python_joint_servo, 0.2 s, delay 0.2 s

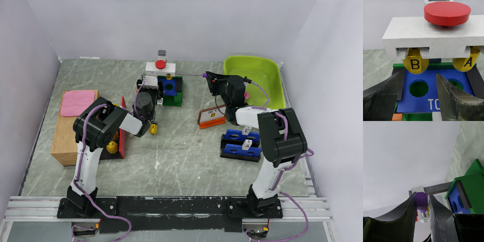R joints 15 105 52 40 3 93, 500 -149 179, 96 20 -21, -22 1 -98, 16. L joints -32 124 56 73 -27 3, 504 88 131, 99 -8 9, -8 -100 -1, 53. Camera -178 0 946, 51 -3 -86, -1 -100 4
right.servo_j([0.257, 1.835, 0.913, 0.695, 0.045, 1.631])
right.gripper.move(0.016)
left.servo_j([-0.559, 2.159, 0.975, 1.282, -0.469, 0.058])
left.gripper.move(0.053)

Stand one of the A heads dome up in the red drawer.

right.gripper.move(0.009)
left.servo_j([-0.680, 1.988, 0.693, 1.313, -0.614, 0.027])
